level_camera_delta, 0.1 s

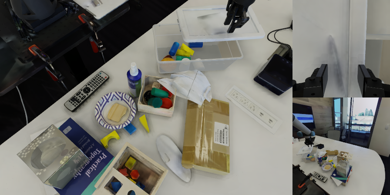R 323 506 571, 0 100 0, 9 0 -100, 36. Camera 670, 1 89 45, 100 -1 0

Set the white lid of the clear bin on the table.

R497499490500500500499
